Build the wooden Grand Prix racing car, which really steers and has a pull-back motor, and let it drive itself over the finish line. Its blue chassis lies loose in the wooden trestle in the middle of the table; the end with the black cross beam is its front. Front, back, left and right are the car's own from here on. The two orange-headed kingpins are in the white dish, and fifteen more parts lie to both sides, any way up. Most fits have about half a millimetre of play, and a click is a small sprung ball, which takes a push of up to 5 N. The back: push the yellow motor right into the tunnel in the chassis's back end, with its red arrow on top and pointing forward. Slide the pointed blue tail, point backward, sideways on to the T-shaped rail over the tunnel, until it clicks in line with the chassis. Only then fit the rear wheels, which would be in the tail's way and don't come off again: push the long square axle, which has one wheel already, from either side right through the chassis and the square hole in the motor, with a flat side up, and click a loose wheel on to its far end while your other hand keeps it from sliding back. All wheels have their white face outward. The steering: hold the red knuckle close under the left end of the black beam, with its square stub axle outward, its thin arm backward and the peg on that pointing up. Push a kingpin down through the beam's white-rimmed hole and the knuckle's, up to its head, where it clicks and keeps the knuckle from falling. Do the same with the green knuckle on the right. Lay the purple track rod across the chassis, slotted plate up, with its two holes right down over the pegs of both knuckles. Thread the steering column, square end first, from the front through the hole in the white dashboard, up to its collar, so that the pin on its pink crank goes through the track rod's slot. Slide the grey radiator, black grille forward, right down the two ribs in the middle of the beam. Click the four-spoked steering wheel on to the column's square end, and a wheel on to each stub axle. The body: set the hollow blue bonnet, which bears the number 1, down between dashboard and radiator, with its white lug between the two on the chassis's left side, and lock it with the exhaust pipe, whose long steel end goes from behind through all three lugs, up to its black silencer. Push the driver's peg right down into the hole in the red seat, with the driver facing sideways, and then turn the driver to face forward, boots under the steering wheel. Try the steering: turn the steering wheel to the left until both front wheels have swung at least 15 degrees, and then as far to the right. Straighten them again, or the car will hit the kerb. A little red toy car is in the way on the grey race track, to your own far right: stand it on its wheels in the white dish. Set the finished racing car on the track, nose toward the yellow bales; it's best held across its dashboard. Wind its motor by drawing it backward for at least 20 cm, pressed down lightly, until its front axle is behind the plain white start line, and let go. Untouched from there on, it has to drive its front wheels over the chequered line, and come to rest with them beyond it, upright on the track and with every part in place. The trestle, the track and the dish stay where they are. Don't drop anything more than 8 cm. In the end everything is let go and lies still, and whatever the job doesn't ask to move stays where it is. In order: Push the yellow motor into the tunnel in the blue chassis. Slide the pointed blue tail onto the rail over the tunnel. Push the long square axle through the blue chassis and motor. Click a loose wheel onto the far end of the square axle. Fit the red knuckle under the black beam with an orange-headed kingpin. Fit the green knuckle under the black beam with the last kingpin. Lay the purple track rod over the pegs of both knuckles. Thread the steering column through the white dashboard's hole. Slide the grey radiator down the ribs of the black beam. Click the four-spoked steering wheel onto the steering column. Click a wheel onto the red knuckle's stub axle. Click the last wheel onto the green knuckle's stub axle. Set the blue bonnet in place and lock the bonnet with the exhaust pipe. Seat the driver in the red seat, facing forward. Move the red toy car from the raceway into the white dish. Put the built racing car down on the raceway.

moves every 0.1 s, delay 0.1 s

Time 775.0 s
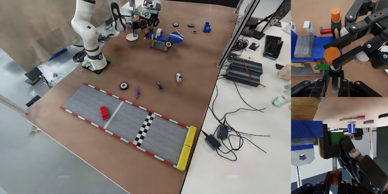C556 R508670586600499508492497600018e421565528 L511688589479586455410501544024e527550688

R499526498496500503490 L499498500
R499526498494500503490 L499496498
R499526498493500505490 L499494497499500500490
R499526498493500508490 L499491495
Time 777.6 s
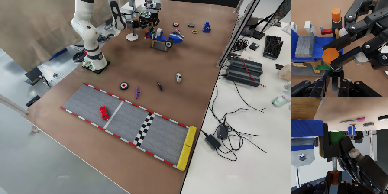C556 R509669585600503508492496600018e420562525 L511687589479586455409500542024e524549690

R496533499501499504490 L500498496
R496533499499499502490 L500496494498501499490
R497533499498499501490 L500495493
R497533500495499502490 L501495493
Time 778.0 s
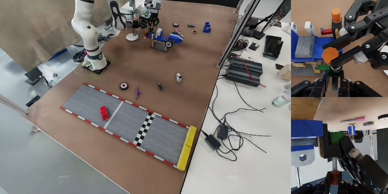C556 R509668585600502508493495600018e419562525 L510686589479586454410500543024e523549690

R498534500493499503490 L501496494
R498535500492499506490 L501497494
R498535500492499509490 L501497494
R498536500496499510490 L501497495
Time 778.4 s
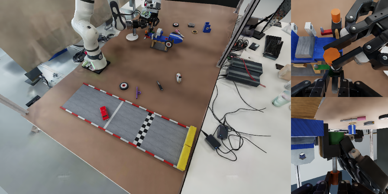C556 R508668585600502508492498600018e419562526 L510686588479586454410500543024e523549690

R498535500499499511490 L502497495
R498535499501500509490 L502497495
R498535499501500507490 L502497495
R498535500500500506490 L502497495
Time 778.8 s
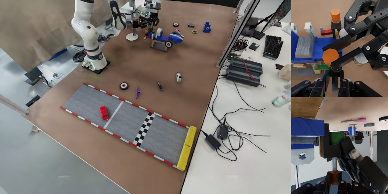C556 R509668585600503508492498600018e419562525 L510686588479586454410500543024e523549690

R498535500500499506490 L502497495
R498535500500499506490 L502497495
R498535500500499506490 L502497495
R498535500500499506490 L502497495
R498535500500499506490 L502497495
R498535500500499506490 L502497495
R498535500500499506490 L502497495
R497537498501499509490 L501502499500501500490
R496538497502499511490 L500505503
R496539497503498512490 L500508505501501501490
R496539497502498512490 L500508505
R495537497503498510490 L502506502
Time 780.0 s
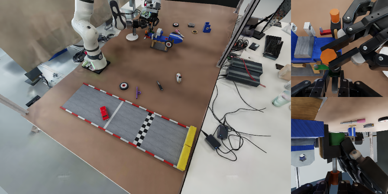C556 R509669585600506508492496600018e419561524 L510686589478586454409500543024e523549690

R495537497504498507490 L503504500
R495537497504499506490 L503502499500501500490
R495536498501499504490 L503500497
R496536498499499503490 L504498495499501499490
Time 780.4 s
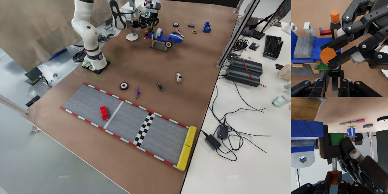C556 R509669585599506508492493599018e419561524 L510686589478586454410499543024e523549690

R496536499498499502490 L504497494
R497537499496499502490 L504497495
R497537499493499503490 L504498495
R497536499493498506490 L505499495
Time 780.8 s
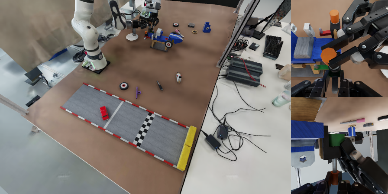C556 R508669584600504508492495600018e419561524 L509686588478586454410500543024e523549690

R498536500493498509490 L505499495
R498536499496498511490 L505499496
R498537499499499512490 L505499496
R498536499500499509490 L505499496
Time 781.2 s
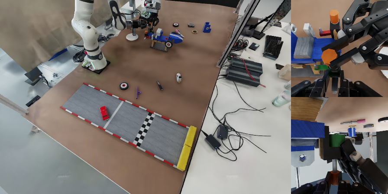C556 R508669584599506508492497600018e419561524 L509686588478586454410500543024e522549690

R498536499500499507490 L505499496
R498536499500499506490 L505499496
R498536499500499506490 L505499496
R498536499500499506490 L505499496
R498536499500499506490 L505499496
R498536499500499506490 L505499496
R498536499500499506490 L505499496
R498536499499499506490 L505499496
R498536499499499506490 L505499496
R496537498501499505490 L505504501
R494537498502499504490 L504509505501500500490
R493538498502499504490 L504510506
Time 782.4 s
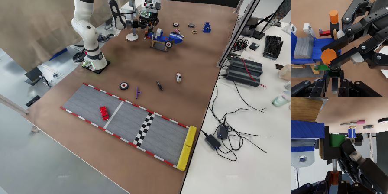C556 R508669584599506508492495600018e419561524 L509686588478586454410500543024e522549690

R491538497504499500490 L504510506
R489538497506498497490 L504510506
R490537498503498496490 L505508504
R492536499500498496490 L506506502
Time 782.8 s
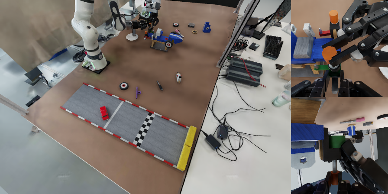C556 R507671583600502508492491599018e420563526 L509685588478586454410500543024e522549690

R495530501499498496490 L507506502
R497525502497499499490 L508505502500500499490
R498526503494499501490 L508503501
R498525503493499502490 L509503500
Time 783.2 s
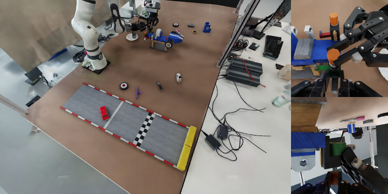C556 R506673582600498508491491599018e422565528 L508685587477586454410500544024e522549690

R498525503493499504490 L509503500
R498526503492499507490 L509503500
R498526503494498509490 L509503500
R498526503497498510490 L509503500
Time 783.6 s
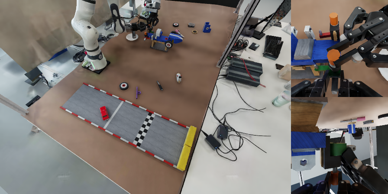C556 R506673583600499509491493599018e421565528 L508685587477586454410500544024e522549690

R498526503499498508490 L509503500
R497525503501499506490 L509503500
R497524503500499504490 L509503501
R497524503499499502490 L509504501
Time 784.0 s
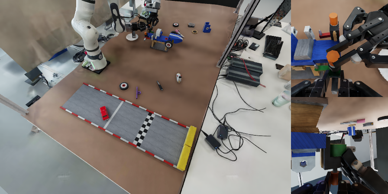C556 R506673583600501509491493599018e421564527 L508685587477586454410500544024e522549691

R497524503 L509504501
R497524503 L509504501
R497524503 L509504501
R497524503 L509504501
R497524503 L509504501
R497524503 L509504501
R497524503 L509504501
R497524503 L509504501
R498519503 L507503500
R498515502 L506502500
R498512502 L505502500
R499510501499500501490 L504501499
R499507501 L503501499500500500490
R499504501 L502500499
R500502501500500500490 L500500499
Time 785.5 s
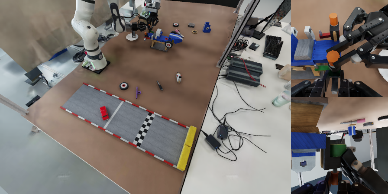C556 R506672582600501508492493599018e421564527 L508684587477586453410500543024e522549691

R500502501
R500504502 L501502500
R500505503 L501503501
R500505503 L501504501
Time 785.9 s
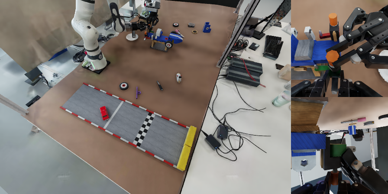C556 R506672582600501508492492599018e420563526 L508683586478585453410500543024e521549691

R500506503 L501504501
R500506503 L501504501
R500506503 L501504501
R500506503 L501504501
R500506503 L501504501
R500506503 L501504501
R500506503 L501504501
R500506503 L501504501
R500506503 L501504501
R500507504498499500490 L501506502500501501490
R500508505497499501490 L501507503499501501490
R500509505496499501490 L501509504
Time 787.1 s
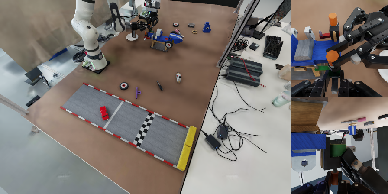C556 R506672582600501508492492599018e421563526 L508683586478585453410500543024e521549691

R500510506495499501490 L501511505498501501490
R501512506495500501490 L501512506497501501490
R501513506495500502490 L502514507
R501515506495500502490 L502515508499502500490
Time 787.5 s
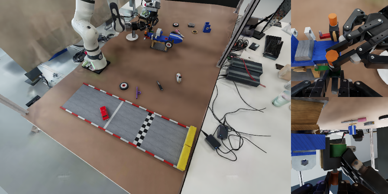C556 R506671582600501508492495600018e421563526 L507683586476583449409500543024e523549690

R501516506495500502490 L503517509499502500490
R501517506495500502490 L503518510
R501517506495501502490 L503518511500502500490
R502517506495501502490 L503519511500502500490
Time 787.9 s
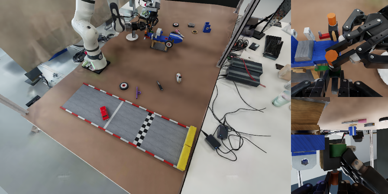C556 R506672583600501508492498600018e421564527 L507684586476581447410501543024e524550689

R502517506495501502490 L503519512
R502517506495501502490 L503519513500502500490
R502517506496501503490 L503520514500502501490
R502517506496501503490 L503520515499502501490
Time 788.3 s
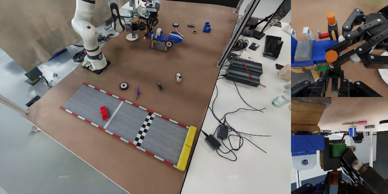C556 R506673583600502508492501600018e421564527 L507685587475579445410502543024e523550688

R502517506496502503490 L503521516
R503517506497502503490 L503520516
R503516506497502503490 L504519517e502502495
R503516506498501502490 L504519516e502502495
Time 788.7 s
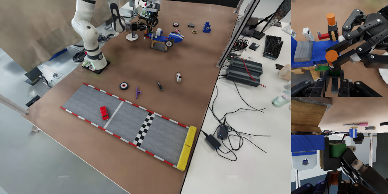C556 R506674583600502507493503600018e422565528 L507686586475578443410503544024e522550688

R503515505 L504518517
R503515506 L504518517503501500490
R503515506 L504518517503500500490
R503515506 L504518517503500500490
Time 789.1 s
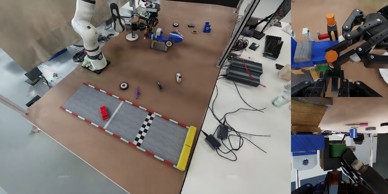C556 R506674583600502507493504600018e422565528 L507686586475578442410503544024e522550688

R503515506 L504518517503500500490
R503515506 L504518517504501500490
R503515506 L504518517504501500490
R503515506 L505519519504501500490
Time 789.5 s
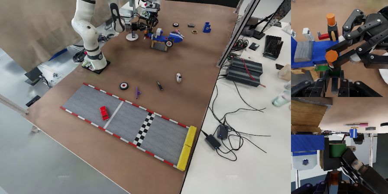C556 R506674583600502507493504600018e422565528 L507686586475577442410503544024e521550688

R503515506 L505519520504501500490
R503515506 L506520522504501500490
R503515506 L507521523504501500490
R503515506 L507521525504501500490
R503515506 L508522526504501500490
R503515506 L500500500500500500490
R503515505
R503515505 L500500501
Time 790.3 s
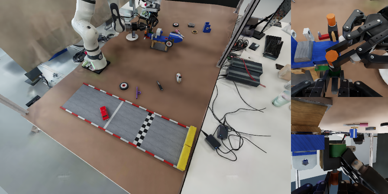C556 R506673583600502507493504600018e422565528 L507686586474577441410503544024e521550688

R503516506 L500501503
R503516506499500503490 L500501504
R503517506499500503490 L500502505
R502517506499500503490 L500502506
R502517506499500503490 L500502507
R502517506499500503490 L500502508
R502517507499500503490 L501502509
R502517507499500503490 L501502510
R502517507499500503490 L501503511
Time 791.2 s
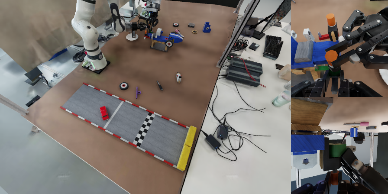C556 R506673583600501507493504600018e422565528 L507685586475577441410503543024e521549689

R502518507499500503490 L501503512
R502518507499500503490 L501503513
R502518507499500503490 L501503513
R501519506498500503490 L501504513
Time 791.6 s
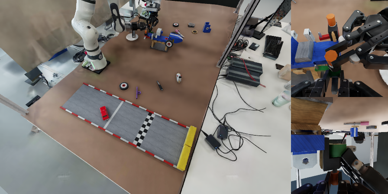C556 R506673583600501506493503600018e422565528 L507685586475577441410503543024e520549689

R501519506498500503490 L501504512
R501519506498500504490 L500505512
R501519506498500504490 L500505512
R500520506498500504490 L500505512
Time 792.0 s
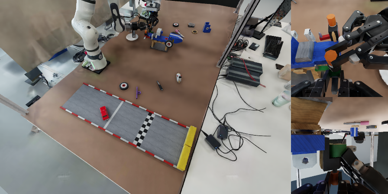C556 R506672583600501506494503600018e422565528 L507685586475576441410503543024e520549690

R500520505498500504490 L500505511
R500521505498500504490 L500506510
R500521503498500504490 L501506509
R501521502497500504490 L501506508
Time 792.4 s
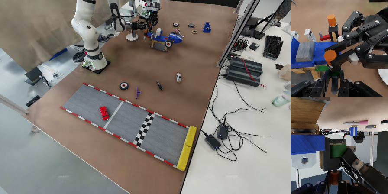C556 R506672584600501507493502600018e422565528 L507684587474576440410503543024e519549691

R501521501497500504490 L502506507
R501521501497500504490 L502506506
R501521500497500504490 L501506506
R501521500497500504490 L501506505
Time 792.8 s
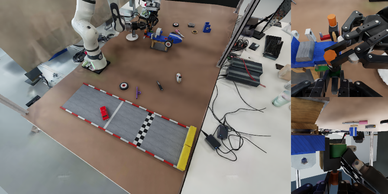C556 R506672585600501507493502600018e422565528 L507684588474576441410503543024e519548691

R501521500497500504490 L501506505
R501521499497500504490 L501506505
R500520499497500504490 L501506504
R500520499497500504490 L501505504
R500520498497500503490 L501505503
R500519498497500503490 L501505503
R500520497498501504490 L501506504
R500521497498501504490 L502508505501500501490
R500521496499501504490 L502510505
R500522496499501504490 L503511506502500502490
R500523495500501505490 L503513507
R500524495500501505490 L504515508502500502490
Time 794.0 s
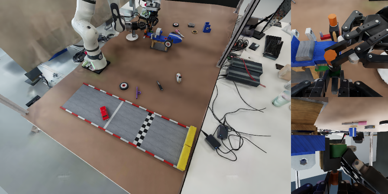C556 R506673585600501507493502600018e422565528 L507685589474576441410503544024e519548691

R500524494501501505490 L504516509503500502490
R500524494501501505490 L505517509503500502490
R500524493501501505490 L505518510503500502490
R500524493501500505490 L506519511503500503490
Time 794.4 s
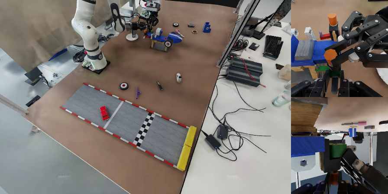C556 R506674585600502507493501600018e422566528 L507686589473576441410502544024e520549691

R500523493501500505490 L506518511503500502490
R500522493500501505490 L506517511503500501490
R500521493500501504490 L507516510503500500490
R500520493500501504490 L507515510503500500490
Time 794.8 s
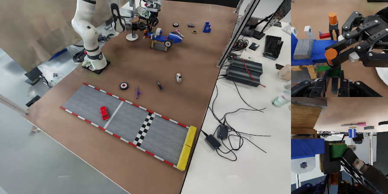C556 R506674585600503507493500600018e422566528 L507687589471575441410500544024e520549690

R500520493500501504490 L507515510503500500490
R500520493500501504490 L507515510503500500490
R500520493500501504490 L507515510503500500490
R500520493500501504490 L506515510503500500490
R500521493501501503490 L507513509504500500490
R500522493502500503490 L507512508504500499490
R500523493502500505490 L507510507504499500490
R501523494502500507490 L507508506504499501490
R500524494499500508490 L506507504503499502490
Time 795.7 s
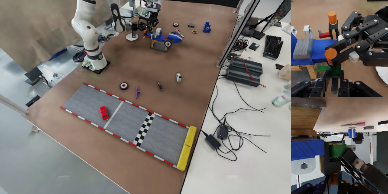C556 R506675585600503508492498600018e423566528 L507687589471576442411499545024e521549690

R500524495496500508490 L506505503501499502490
R500522495494500505490 L506505503500498501490
R500522495492500503490 L506505503499498500490
R499522494494501500490 L506505503500498498490
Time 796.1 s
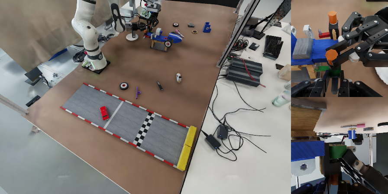C556 R506675585600504508492500600018e423566528 L507687589470576442411498545024e521549690

R499522494496501498490 L506505503500499497490
R499522493500501498490 L506505503502499497490
R499522493503501499490 L506505503503498497490
R500522493504501503490 L506505503504498499490
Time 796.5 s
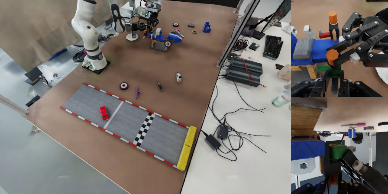C556 R506675586600501508492500600018e423567529 L507687589470576442411499545024e521549690

R501522493504501506490 L506505503504498500490
R501522493501501507490 L506505502503498500490
R501521493498501508490 L506505502501498501490
R501521493498501507490 L506505502501498500490
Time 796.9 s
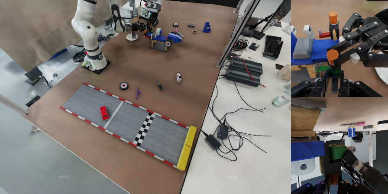C556 R506676586600502508492498600018e423567530 L507687589470576443411498545024e521549690

R501520493497501505490 L507505502500498499490
R501520493498501504490 L506504502
R501520493498501504490 L506504502
R501520493498501504490 L507504502
